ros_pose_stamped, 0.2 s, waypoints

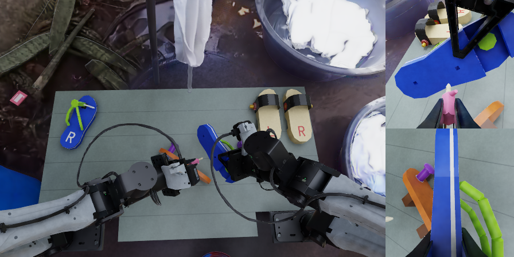R 187 -103 231, 36 53 -77, 31 -84 -44, 20. L 169 -11 249, 41 -80 -44, -91 -30 -29, 10. Camera 55 3 883, 31 -3 -95, -3 -100 2
right_pose: {position: {x: 0.1870, y: -0.1028, z: 0.2314}, orientation: {x: -0.934, y: -0.106, z: -0.223, w: 0.258}}
right_gripper: {position: 0.0199}
left_pose: {position: {x: 0.1685, y: -0.0109, z: 0.2493}, orientation: {x: 0.642, y: -0.557, z: 0.489, w: 0.198}}
left_gripper: {position: 0.0102}

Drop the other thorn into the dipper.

right_pose: {position: {x: 0.1866, y: -0.1027, z: 0.2302}, orientation: {x: -0.935, y: -0.104, z: -0.221, w: 0.259}}
right_gripper: {position: 0.0000}
left_pose: {position: {x: 0.1622, y: -0.0070, z: 0.2510}, orientation: {x: 0.636, y: -0.562, z: 0.486, w: 0.210}}
left_gripper: {position: 0.0000}
